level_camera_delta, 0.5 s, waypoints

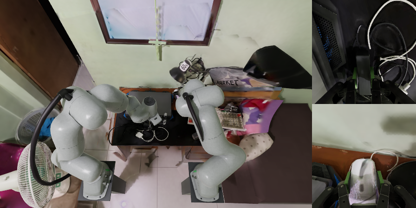R 183 1145 799, -13 79 60, 98 4 17, 57. L -44 1148 502, 0 100 0, -10 0 -100, 28. Camera 1170, -1 86 51, 100 1 0

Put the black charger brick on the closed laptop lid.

R500501500500499500460 L498498499499501500472
